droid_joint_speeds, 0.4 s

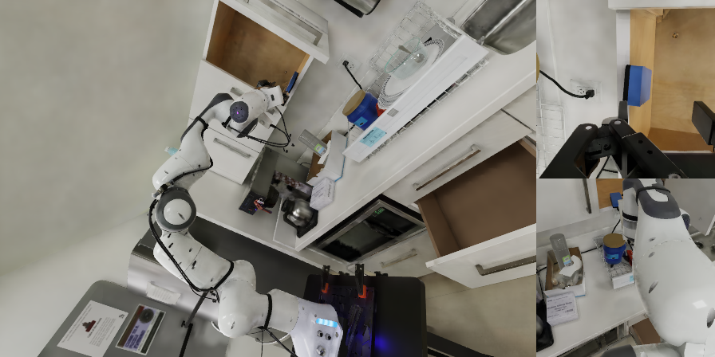R joints -44 15 37 -96 83 160 -10, 796 -133 544, 92 26 -28, 27 7 96, 62. Camera -12 -768 574, 50 85 -16, 30 -35 -89

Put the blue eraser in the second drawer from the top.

[0.01, 0.36, 0.05, 0.19, 1.22, -0.22, -1.38, 0.29]
